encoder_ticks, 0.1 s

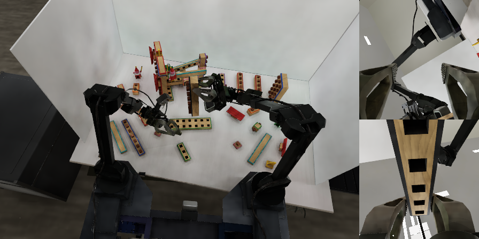R joints 16 11 33 114 102 46, 289 3 400, -15 89 43, -98 -17 2, 32. L joints -8 22 40 -67 103 100, 183 68 225, -57 -82 2, 47 -34 -82, 61. Camera -197 31 996, 50 3 -87, 7 -100 1
2234,2175,2421,3345,3213,2568,32,1953,2303,2505,1287,3221,3182,61

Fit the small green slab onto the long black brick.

2250,2159,2431,3325,3194,2579,0,1947,2327,2478,1300,3207,3222,61
